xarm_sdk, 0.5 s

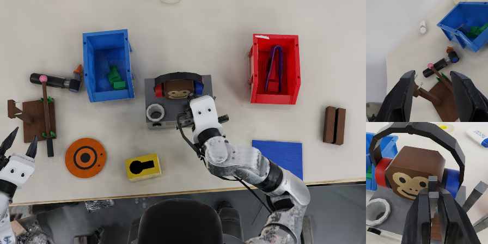R 346 -26 156, 88 28 -38, 30 -95 0, 7. L 262 330 186, 95 -18 -26, -30 -73 -61, 37. Camera 89 -1 922, 26 0 -97, -2 -100 0
right.set_servo_cartesian([346.2, -25.8, 156.2, 179.7, -67.8, 17.9])
right.set_gripper_position(71)
left.set_servo_cartesian([262.3, 330.2, 186.4, -112.9, -48.4, -83.0])
left.set_gripper_position(379)

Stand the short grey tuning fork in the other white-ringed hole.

right.set_servo_cartesian([348.9, -26.4, 156.0, 181.2, -69.2, 16.1])
right.set_gripper_position(0)
left.set_servo_cartesian([262.2, 330.1, 186.5, -112.9, -48.5, -83.0])
left.set_gripper_position(390)
